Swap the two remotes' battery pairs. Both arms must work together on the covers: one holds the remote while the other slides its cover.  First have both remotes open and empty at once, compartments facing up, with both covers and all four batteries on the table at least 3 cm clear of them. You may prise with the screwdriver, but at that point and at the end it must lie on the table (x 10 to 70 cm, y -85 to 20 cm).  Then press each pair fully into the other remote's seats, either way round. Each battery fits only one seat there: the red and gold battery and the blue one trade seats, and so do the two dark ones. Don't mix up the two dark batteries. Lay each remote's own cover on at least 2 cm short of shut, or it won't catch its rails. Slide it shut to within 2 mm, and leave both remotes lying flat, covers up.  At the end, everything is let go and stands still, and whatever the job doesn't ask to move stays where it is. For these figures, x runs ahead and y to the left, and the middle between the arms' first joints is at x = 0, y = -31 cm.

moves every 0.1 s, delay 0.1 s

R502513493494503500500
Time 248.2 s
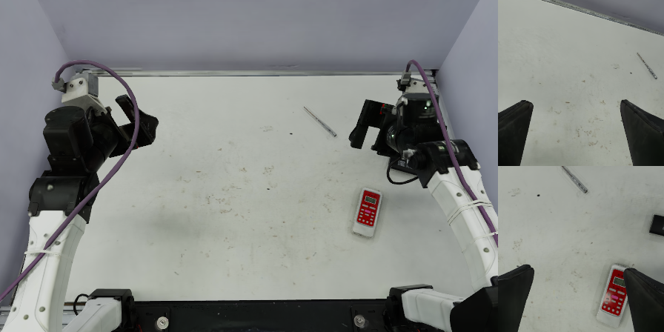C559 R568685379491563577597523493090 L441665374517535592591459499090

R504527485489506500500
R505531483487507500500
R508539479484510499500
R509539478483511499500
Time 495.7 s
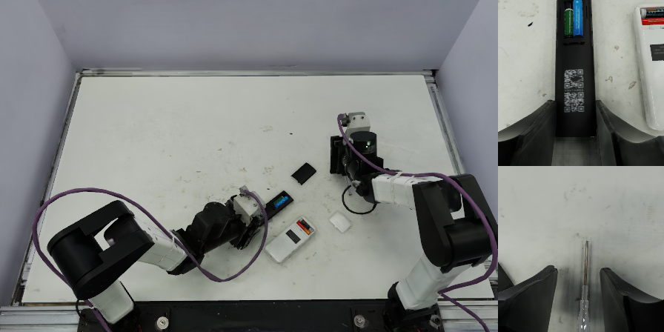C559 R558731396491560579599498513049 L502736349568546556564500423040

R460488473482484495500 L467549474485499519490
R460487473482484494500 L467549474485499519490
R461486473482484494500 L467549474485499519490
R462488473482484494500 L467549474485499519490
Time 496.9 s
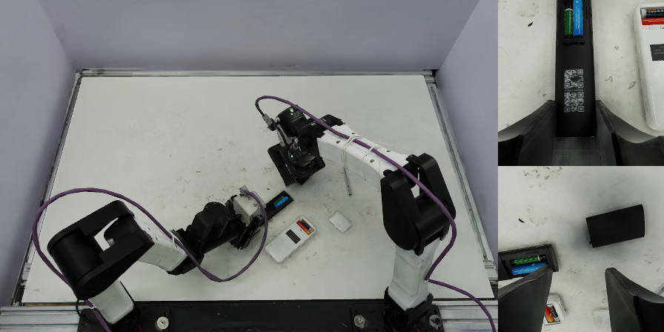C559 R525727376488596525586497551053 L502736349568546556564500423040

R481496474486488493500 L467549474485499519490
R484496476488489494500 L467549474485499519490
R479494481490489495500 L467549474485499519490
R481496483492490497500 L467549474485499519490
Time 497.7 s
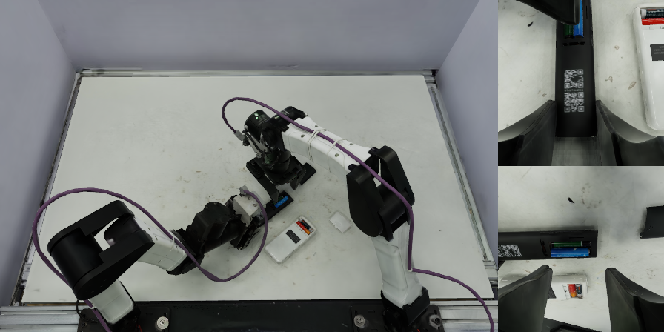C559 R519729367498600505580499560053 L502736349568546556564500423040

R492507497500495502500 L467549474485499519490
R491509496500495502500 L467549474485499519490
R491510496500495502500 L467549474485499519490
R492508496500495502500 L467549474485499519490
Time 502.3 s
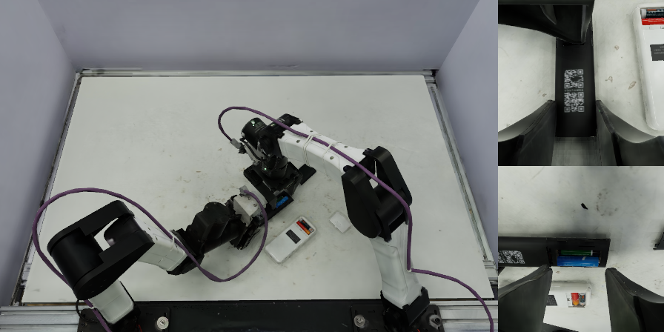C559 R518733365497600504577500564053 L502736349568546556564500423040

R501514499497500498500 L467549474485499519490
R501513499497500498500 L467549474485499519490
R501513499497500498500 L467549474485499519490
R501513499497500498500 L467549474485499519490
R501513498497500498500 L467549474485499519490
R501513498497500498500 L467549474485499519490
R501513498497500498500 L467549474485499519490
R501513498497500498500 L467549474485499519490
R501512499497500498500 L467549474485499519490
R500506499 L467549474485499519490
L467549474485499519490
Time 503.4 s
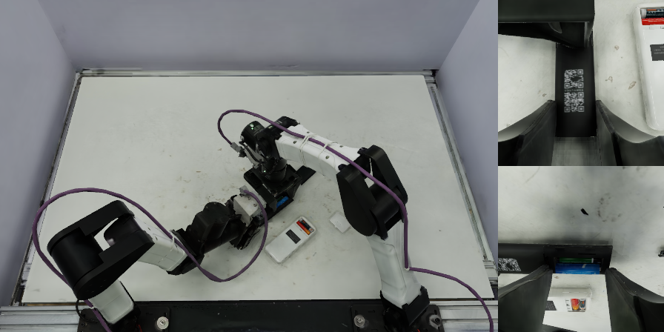C559 R518736364499600501577500564053 L502736349568546556564500423040

L467549474485499519490
R499501501500500500480 L467549474485499519490
R499501501500500500480 L467549474485499519490
R499501501500500500485 L467549474485499519490
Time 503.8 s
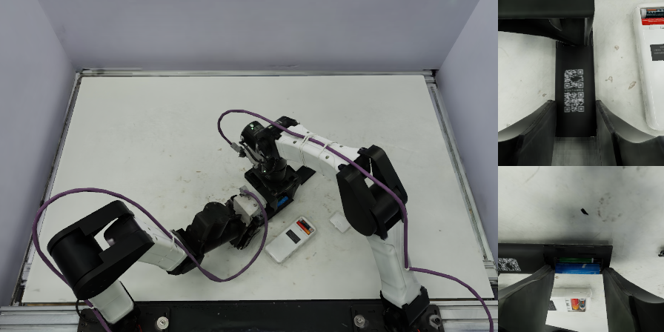C559 R518736364499600501577500564045 L502736349568546556564500423040

R499500501500500500491 L467549474485499519490
R499500501500500500491 L467549474485499519490
R499500501500500500491 L467549474485499519490
L467549474485499519490
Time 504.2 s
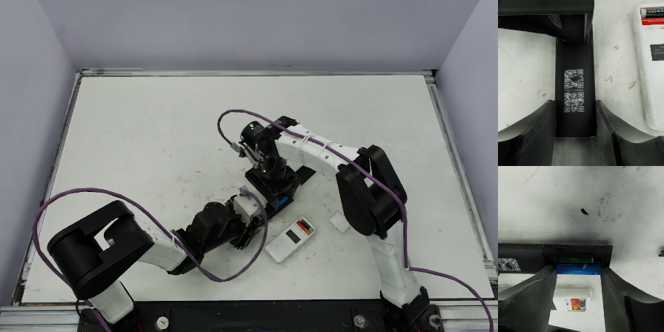C559 R518736364500600501577500564043 L502736349568546556564500423040

L467549474485499519490
L467549474485499519490
L467549474485499519490
L467549474485499519490
L467549474485499519490
L467549474485499519490
L467549474485499519490
R499496501 L467549474485499519490
R499491501 L467549474485499519490
R499483501 L467549474485499519490
R500475501 L467549474485499519490
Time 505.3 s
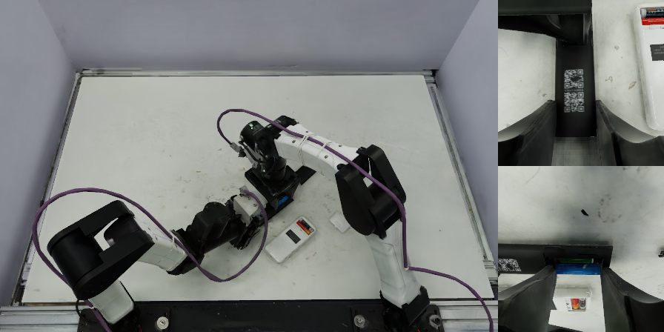C559 R518736365499600501577500564043 L502736349568546556564500423040

R501476500 L467549474485499519490
R503482497 L467549474485499519490
R505488495 L467549474485499519490
R504489495 L467549474485499519490
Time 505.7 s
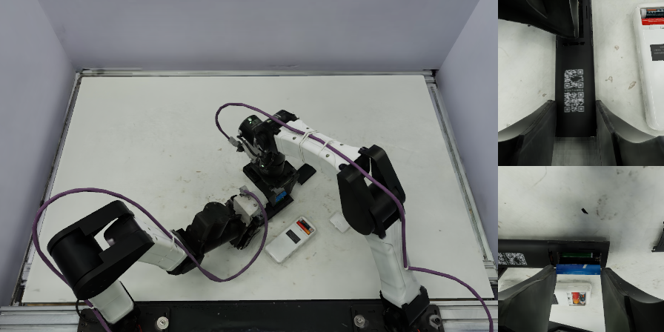C559 R517732366499600501577500564043 L502736349568546556564500423040

R503489496 L467549474485499519490
R503490497 L467549474485499519490
R502490498 L467549474485499519490
R501490500 L467549474485499519490
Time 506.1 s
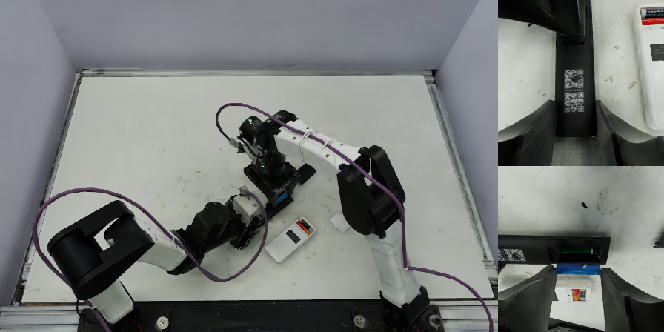C559 R518732365500600500577500564043 L502736349568546556564500423040

R500491500 L467549474485499519490
R499491502 L467549474485499519490
R499492502503500502490 L467549474485499519490
R499494502 L467549474485499519490
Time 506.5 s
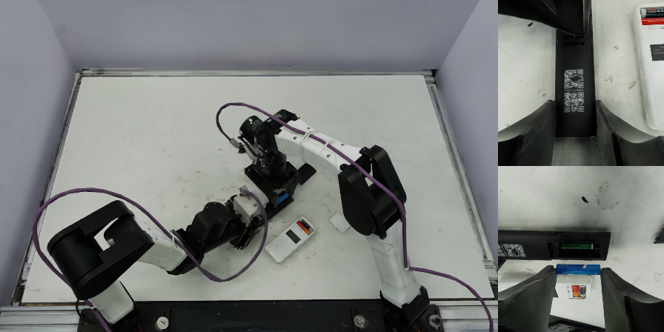C559 R518731365500600500577500564043 L502736349568546556564500423040

R499497501 L467549474485499519490
L467549474485499519490
R501505500 L467549474485499519490
R501505499 L467549474485499519490
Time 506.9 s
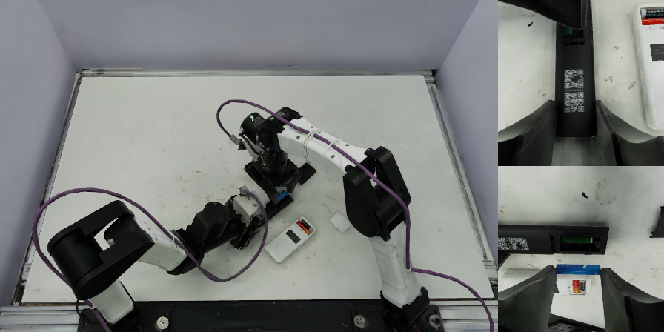C559 R518729365498600502577500564043 L502736349568546556564500423040

R501505499 L467549474485499519490
R501505499 L467549474485499519490
R501505499 L467549474485499519490
R501505499 L467549474485499519490
R501504499 L467549474485499519490
R501504499 L467549474485499519490
R500503499 L467549474485499519490
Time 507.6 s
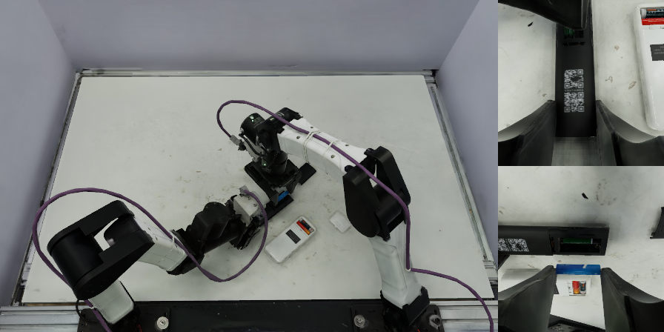C559 R518729365498600502577500564043 L502736349568546556564500423040

R500503499 L467549474485499519490
R500502500 L467549474485499519490
R500502500 L467549474485499519490
R506503501499507500490 L474537480489499514490
R511503502500514500490 L482525486493499510490
R511503501500514500490 L483523487493499509490
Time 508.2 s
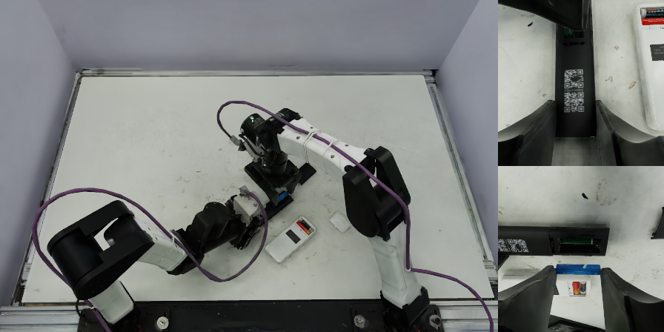C559 R518730364499600501578500563043 L502736349568546556564500423040

R514500504501518500490 L490512493497498505490
R514495508503521502490 L497500499500498500490
R511493507503519502490 L498498500
R513491508504521502490 L497500499
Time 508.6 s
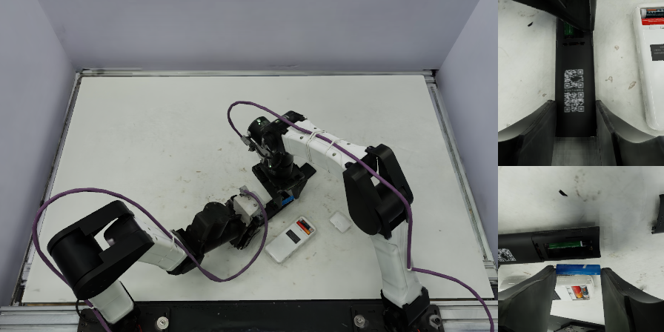C559 R523734364501600498587500549043 L502736349568546556564500423040

R513488508505523503490 L497500499
R516488508506526503490 L497500499
R518489509506528503490 L497500499
R518489511506528503490 L497500499500499501517
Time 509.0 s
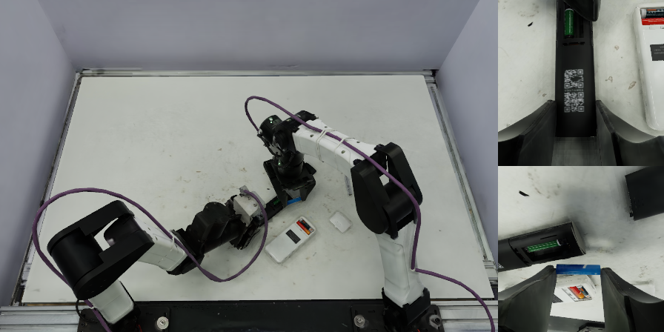C559 R527734364501600499595500532043 L502736349568546556564500423040

R517491511506528502490 L497500499500498501517
R517492510506529502490 L497501499500499500516
R518492510506529501490 L500501496
R518491511506529501490 L507500500
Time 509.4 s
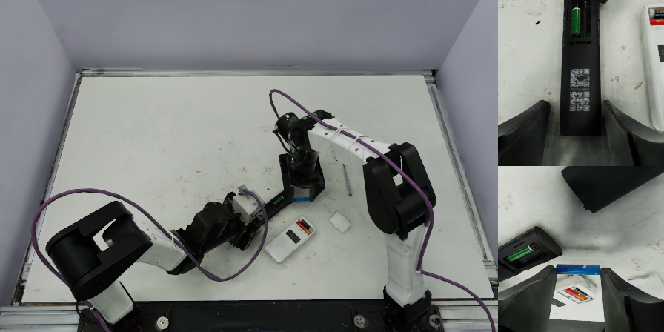C559 R532734366500600501600500507043 L501736349566547559566502425056

R519491512506529501490 L513499505
R520492512507529501490 L517501509
R521493511506529501490 L521503512
R518499511506526500490 L516503509
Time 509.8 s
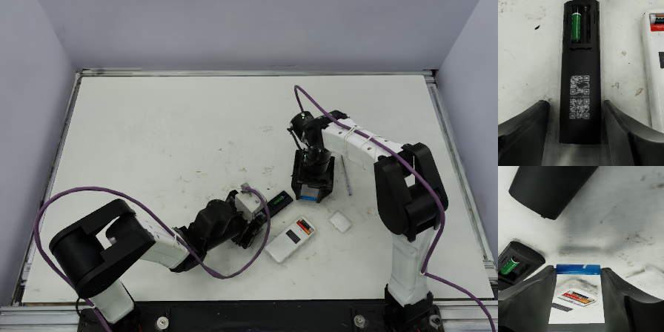C559 R537735367500600502598501481043 L503736351566547559566501425056

R515505511506522500490 L510503504
R510504509506515499490 L505503500
R507500508505510499490 L504503500
R504493510506506499490 L504503500
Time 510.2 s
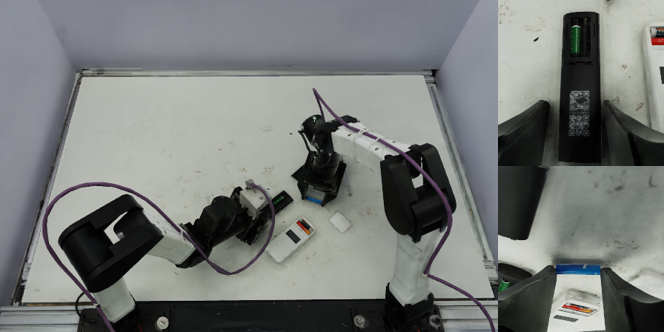C559 R541738367500600503593501463043 L505736353566546559566501425056

R504492510506504499490 L504503499
R505491508505503499490 L503502499500501501464
R506491507504503499490 L501503498499501501464
R506492506504503499490 L499502499500500501474
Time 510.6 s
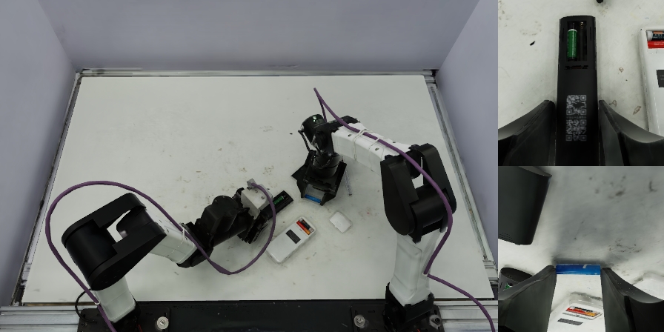C559 R541737369500600505592502461043 L507736353568546557565500424040

R504494504503502499490 L499502500500500502481
R502498502 L499502499500500502481
L499502499500500502481
R500502499 L498502500
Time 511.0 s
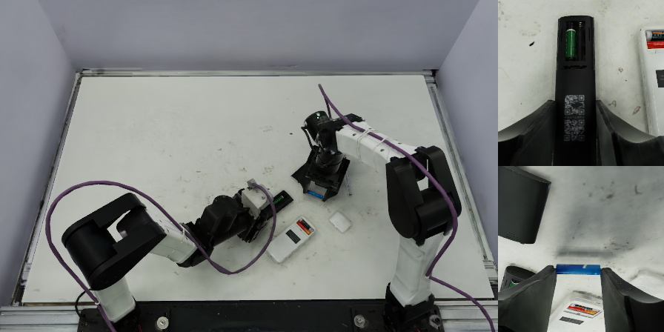C559 R542735370501600508591503459043 L507736353568546557564500424040

R500502498 L498502500
R499502498 L498502500
R499502499 L498502500
L492513495497499505490
L487522491494499508490
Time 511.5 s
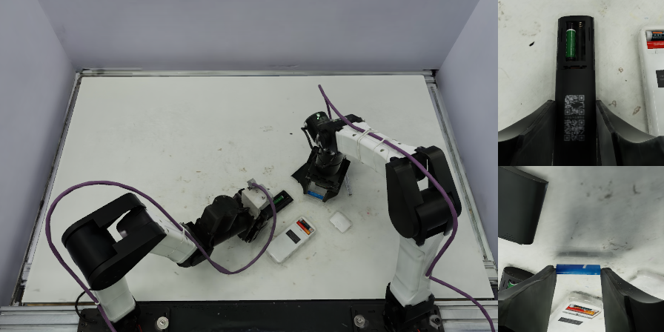C559 R542736370501600508591502459043 L507736353568546557564500424040

L484528488492499511490
L483529488492499511490
L480533485491499512490
L478536483490499514490
L476539482489499515490
L474542480488499516490
L473544479487499516490
L471546478486499517490
L469548476486499518490
L468550475485499519490
L468551475485499519490
L468551475485499519490
L468551475485499519490
L468551475485499519490
L468551475485499519490
L468551475485499519490
L468551475485499519490
L468551475485499519490
L468551475485499519490
L468551475485499519490
R500502500499500500490 L468551475485499519490
R500505499498500500490 L468551475485499519490
R501508498497500499490 L468551475485499519490
R500506498 L468551475485499519490
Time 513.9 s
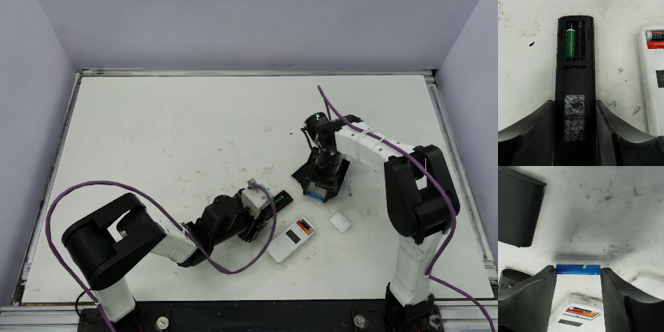C559 R542738369502600506591501459043 L507736353568546557564500424040

R500503499 L468551475485499519490
L468551475485499519490
L468551475485499519490
L468551475485499519490
L468551475485499519490
L468551475485499519490
L468551475485499519490
L468551475485499519490
L468551475485499519490
L468551475485499519490
R500499499500500500514 L468551475485499519490
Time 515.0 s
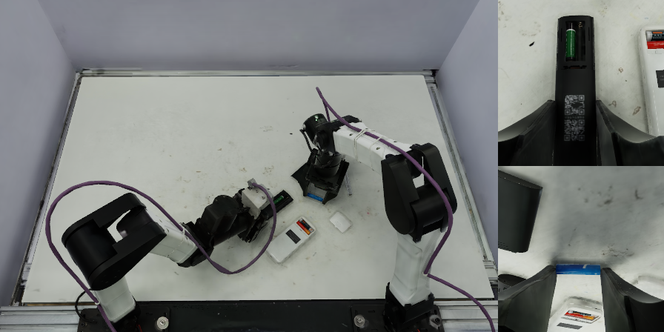C559 R542738369502600505591500459043 L507736353568546557564500424040

R500499499500500500514 L468551475485499519490
R500500499500500500512 L468551475485499519490
L468551475485499519490
L468551475485499519490
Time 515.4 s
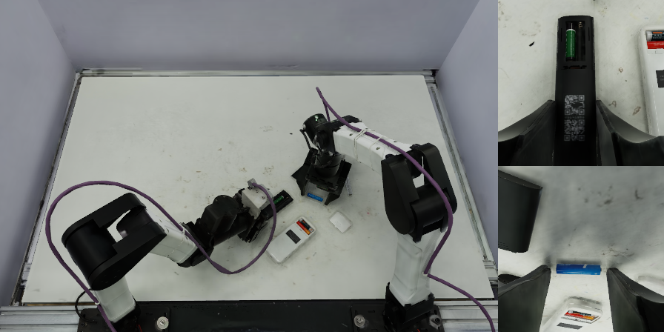C559 R542738369502600505591500459056 L507736353568546557564500424040

L468551475485499519490
L468551475485499519490
L468551475485499519490
L468551475485499519490
L468551475485499519490
L468551475485499519490
L468551475485499519490
L468551475485499519490
L468551475485499519490
L468551475485499519490
L468551475485499519490
L468551475485499519490
L468551475485499519490
L468551475485499519490
R500491499 L468551475485499519490
R500483499 L468551475485499519490
R500474500 L468551475485499519490
R499466502 L468551475485499519490
R488469504506506506489 L468551475485499519490
R478476502510511511489 L468551475485499519490
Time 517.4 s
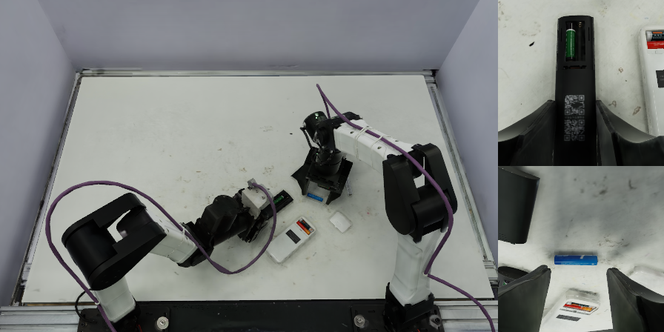C559 R542734369502600505591500459053 L507736353568546557564500424040

R470484499512516515481 L468551475485499519490
R463491498513518517489 L468551475485499519490
R459493503514520518481 L468551475485499519490
R458493507515521519488 L468551475485499519490
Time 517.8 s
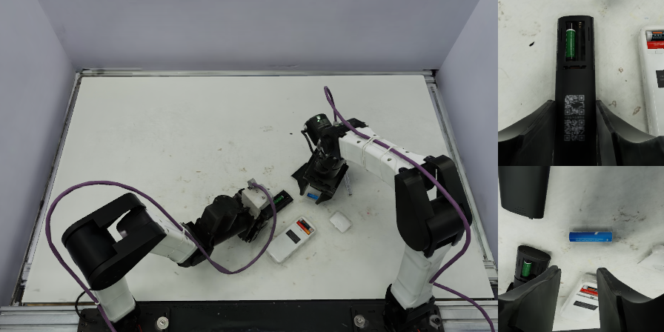C559 R536732365493599513584513447032 L507736353568546557564500424040

R467492511512517516492 L468551475485499519490
R470490512512516515489 L468551475485499519490
R472490513512514514489 L468551475485499519490
R473492509511513514492 L468551475485499519490
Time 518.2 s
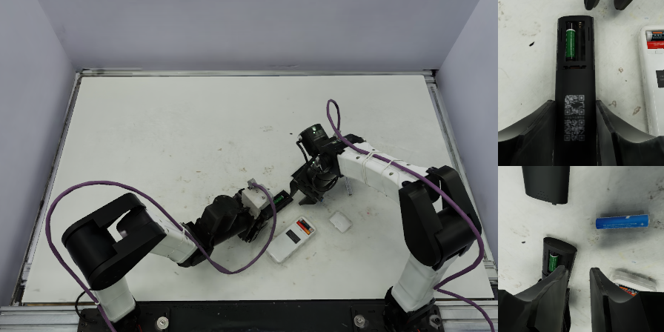C559 R528732365485596524573527437014 L507736353568546557564500424040

R477490508510510511500 L468551475485499519490
R481492511509509510500 L468551475485499519490
R484494511508508508500 L468551475485499519490
R486498509507507507500 L468551475485499519490
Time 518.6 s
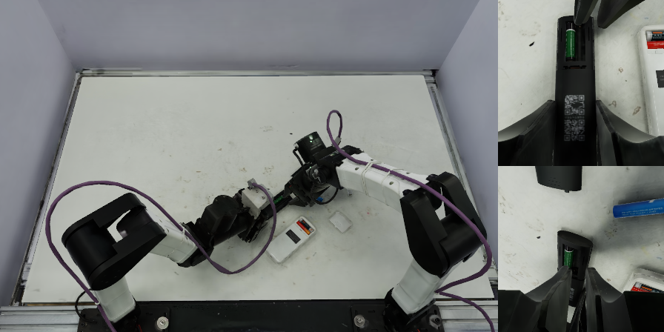C559 R524732365480593530565536433013 L507736353568546557564500424040

R487499507507506506500 L468551475485499519490
R488498508507506506500 L468551475485499519490
R489498509507505505500 L468551475485499519490
R492495510507504504500 L468551475485499519490
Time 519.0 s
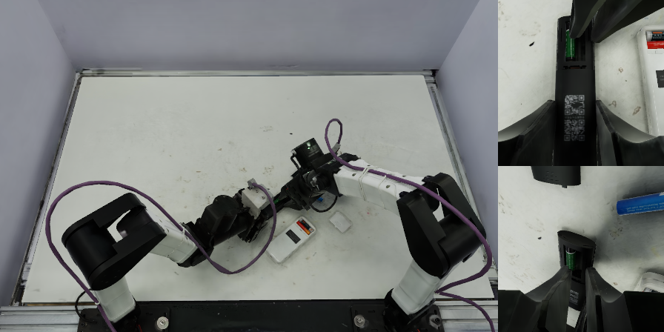C559 R521735364477592532561539431013 L507736353568546557564500424040

R493493510507503503500 L468551475485499519490
R495493509506503502500 L468551475485499519490
R496493508505502501500 L468551475485499519490
R497493507505502501500 L468551475485499519490
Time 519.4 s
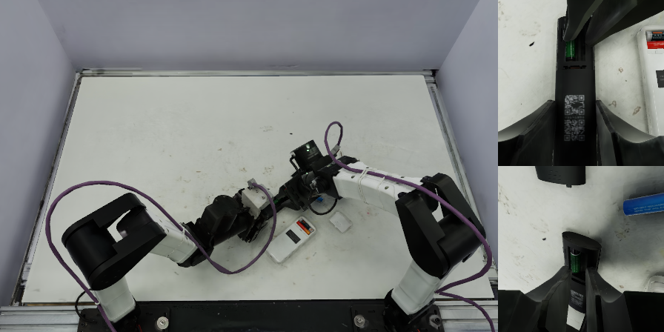C559 R520735365476591534559541430013 L507736353568546557564500424040

R498493507505502501500 L468551475485499519490
R498494506504501501500 L468551475485499519490
R498495504503501501500 L468551475485499519490
R499498502 L468551475485499519490
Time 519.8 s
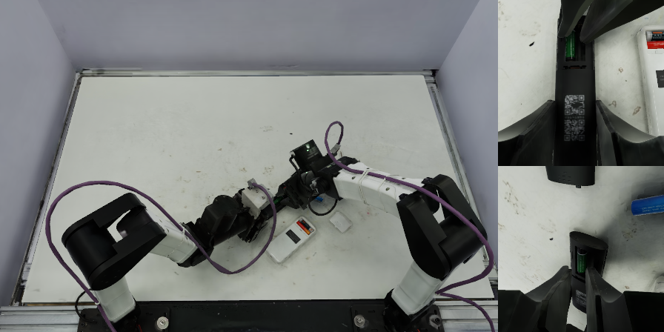C559 R520733367476590538558544431013 L507736353568546557564500424040

L468551475485499519490
L468551475485499519490
L468551475485499519490
L468551475485499519490
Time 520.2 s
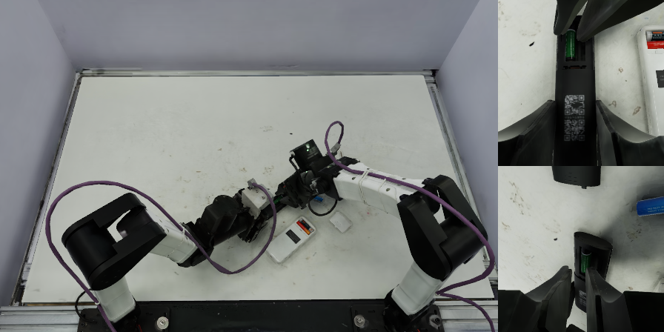C559 R520733367476589538557545431013 L507736353568546557564500424040

R500502500 L468551475485499519490
R499503500499500499500 L468551475485499519490
R498503500 L468551475485499519490
R499503500 L468551475485499519490
R499503500 L468551475485499519490
R500503501 L468551475485499519490
R500503501 L468551475485499519490
R500503501 L468551475485499519490
R500502501 L468551475485499519490
R500502501 L468551475485499519490
R499502501 L468551475485499519490
R500502501 L468551475485499519490
L468551475485499519490
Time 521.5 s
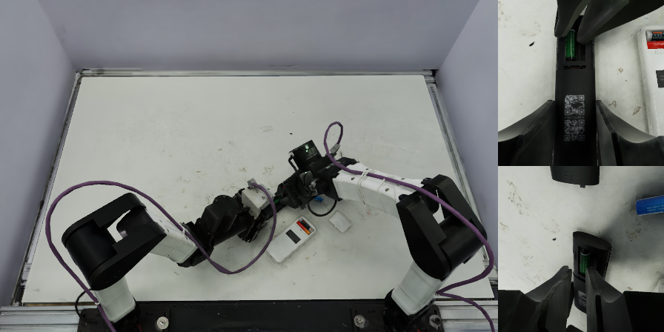C559 R519734367477590538558544431013 L507736353568546557564500424040

L468551475485499519490
L468551475485499519490
L468551475485499519490
L468551475485499519490
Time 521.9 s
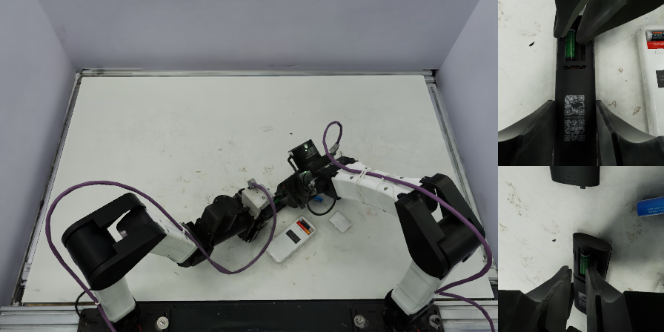C559 R519734367477590538558544431013 L507736353568546557564500424040

L468551475485499519490
R500503499499500500500 L468551475485499519490
R501505499 L468551475485499519490
R501508498498500499500 L468551475485499519490
R501509498 L468551475485499519490
R501508498 L468551475485499519490
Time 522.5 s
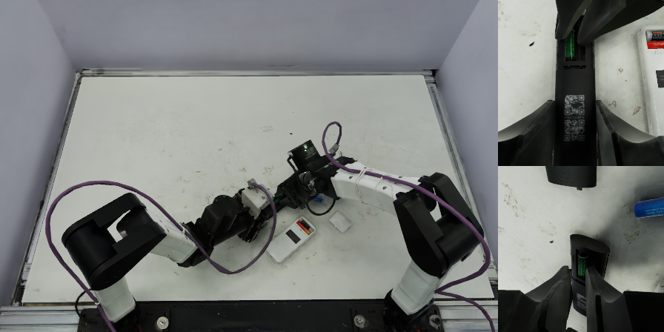C559 R519735367477590537558543431013 L507736353568546557564500424040

R501505499 L468551475485499519490
R500503499 L468551475485499519490
R500502499 L468551475485499519490
R500502499 L468551475485499519490
R500502499 L468551475485499519490
R500502499 L468551475485499519490
R500502499 L468551475485499519490
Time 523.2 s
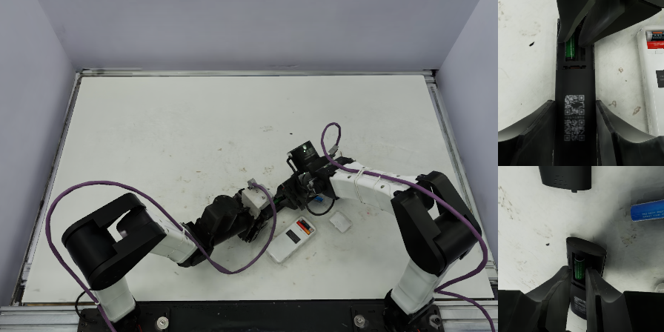C559 R519736367478591536558542430013 L507736353568546557564500424040

R501502499 L468551475485499519490
R501503498 L468551475485499519490
R502503497 L468551475485499519490
R502503497 L468551475485499519490
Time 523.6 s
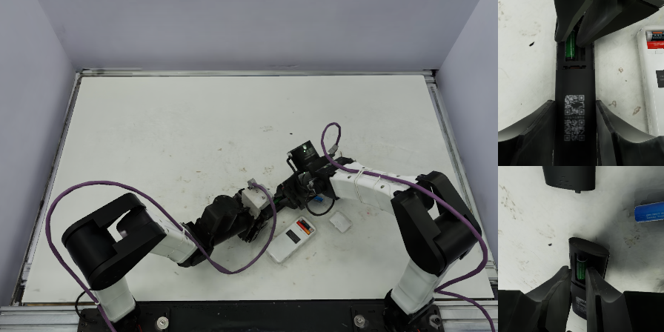C559 R519736367477590537558543431013 L507736353568546557564500424040

R501502498 L468551475485499519490
L468551475485499519490
L468551475485499519490
R501504500499500499500 L468551475485499519490
R503509501498500498500 L468551475485499519490
R505512501498501497500 L468551475485499519490
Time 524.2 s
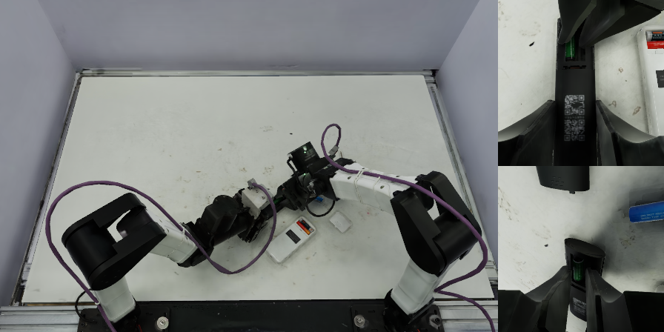C559 R520737367478590536558542430013 L507736353568546557564500424040

R507513499498501496500 L468551475485499519490
R508514498498501495500 L468551475485499519490
R510516497497501494500 L468551475485499519490
R511519497497501493500 L468551475485499519490
R513521497497502492500 L468551475485499519490
R513521497497502492500 L468551475485500519490
R513521497497502492500 L468551475485500519490
R513521497497502492500 L468551475485500519490
R513521497497502492500 L468551474485500519490
R513521497497502492500 L468551474485500519490
R513521497497502492500 L468551474485500519490
R513521497497502492500 L468551475485500519490
R513520497497502492500 L468551475485500519490
R513520497497502492500 L468551474485500519490
R513521497497502492500 L469550474485500519490
R513521497497502492500 L468551474485500519490
R513521497497502492500 L468551475485500519490
R513520497497502492487 L468551475485500519490
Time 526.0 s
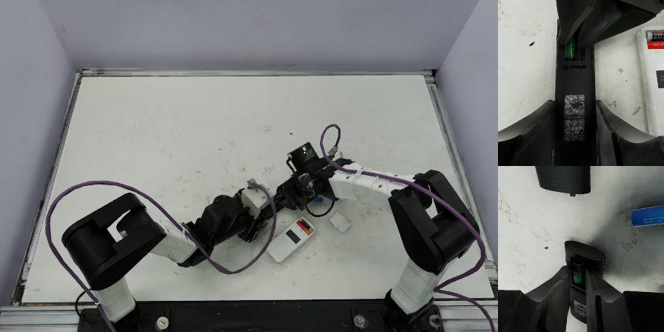C559 R519737367477590536558542430013 L507736353568546558565500424040

R513520497497502492487 L468551474485500519490
R514521496496502492490 L469551474485500519490
R513521496496502492492 L469551473485500519490
R514521496496502492492 L468551474485500519490
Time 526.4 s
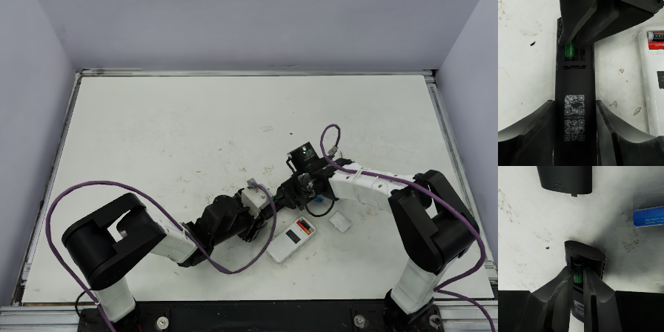C559 R519737367477590537558543430009 L507736353567546558565500424040

R513521496497502492492 L468550474485500519490
R514521496497502492492 L468551474485500519490
R514521496497502492492 L468551474485500519490
R514521496496502492492 L468551474485500519490
R514521496496502492492 L468551474485500519490
R514521496497502492492 L468551474485500519490
R514521496497502492492 L468551474485500519490
R514521496496502492492 L468551474485500519490
R514521496496502492492 L468551474485500519490
R507510498498501496492 L468550474485500519490
R500499501500500500492 L468551474485500519490
R500495501 L468551474485500519490
R500490500 L468551474485500519490
R500482500 L468551474485500519490
R500474500 L468551474485500519490
R501475501 L468551474485500519490
R500475502 L467551475485500520490
R498476503 L466551476485499520490
R497476503503499502492 L466551475485499520490
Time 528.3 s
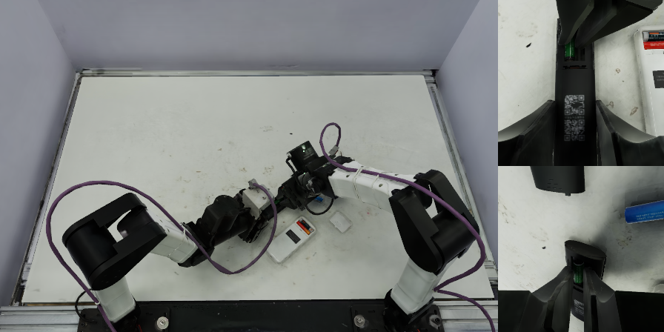C559 R520737366480592534558539428009 L508736353569546556563500423040

R496476504503499503492 L466551475485498519490
R496476504503499503492 L466551475486498519490
R496477505503499503492 L465551476486498519490
R494479505504498504492 L464551477485498520490
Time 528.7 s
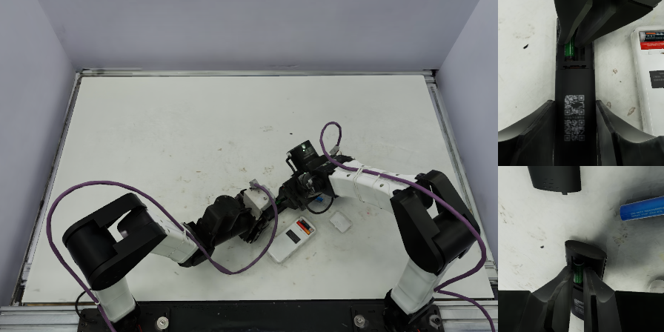C559 R521735366481592534558538428009 L508736352569545556563500422040

R493483506504498504492 L463552477485497520490
R493487506504498504492 L462554476485497521490
R492492506503498504492 L461555476484497521490
R493495506502499503492 L461556476484497521490
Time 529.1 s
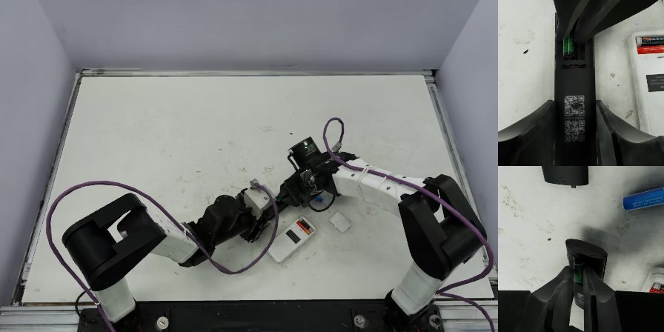C559 R521732366481592535558539429009 L509735352570544556563500422040

R493497505502499503492 L461556476484497521490
R495500504 L463553476485498520490
R505515497498500497492 L464551477486498519490
R509524492495501494492 L464551477486498519490
